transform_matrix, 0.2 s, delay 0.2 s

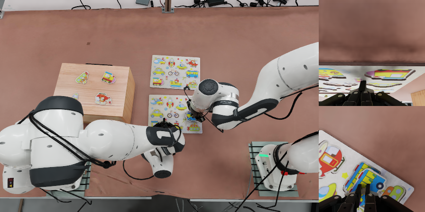R 225 -128 34, -4 1 -100, -86 -51 3, 12. L 202 32 20, 78 -2 -62, 2 100 -1, 0. Camera -52 39 1041, 31 2 -95, 0 -100 -2
right matrix: 0.513 -0.858 -0.035 0.225 -0.858 -0.513 0.006 -0.128 -0.024 0.027 -0.999 0.034; gripper: 0.012
left matrix: -0.623 0.018 0.782 0.202 0.000 1.000 -0.023 0.032 -0.782 -0.015 -0.623 0.020; gripper: 0.000

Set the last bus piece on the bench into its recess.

right matrix: 0.512 -0.859 -0.015 0.232 -0.859 -0.512 0.002 -0.126 -0.009 0.012 -1.000 0.037; gripper: 0.000
left matrix: -0.651 0.016 0.759 0.198 0.012 1.000 -0.011 0.032 -0.759 0.002 -0.651 -0.008
